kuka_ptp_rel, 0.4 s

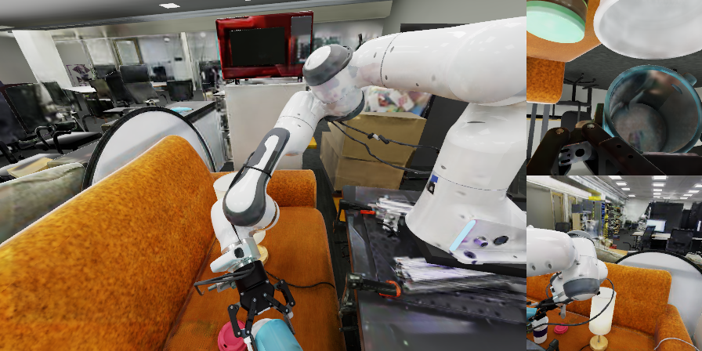R joints -48 89 45 -111 -23 129 -126, 342 224 210, -57 66 -49, -76 -65 -1, 80. Camera 293 443 718, 23 -86 -46, -97 -24 -4

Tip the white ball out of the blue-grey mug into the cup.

PTP_REL {A1 -0.04, A2 0.03, A3 0.01, A4 -0.03, A5 -0.07, A6 0.01, A7 0.04}
GRIP(40.0)
